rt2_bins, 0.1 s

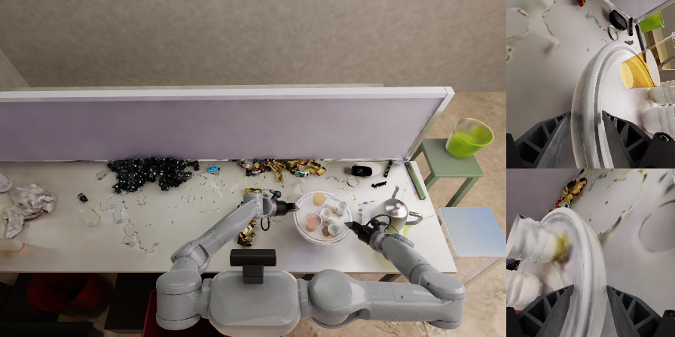R 374 -401 114, 64 44 -62, -22 -67 -70, 33. L 448 -176 115, 26 -73 -63, -21 -68 70, 31. Camera -171 -14 1333, 57 2 -82, 1 -100 -2

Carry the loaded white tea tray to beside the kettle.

0 128 125 126 128 128 127 254 128 124 126 128 127 127 255
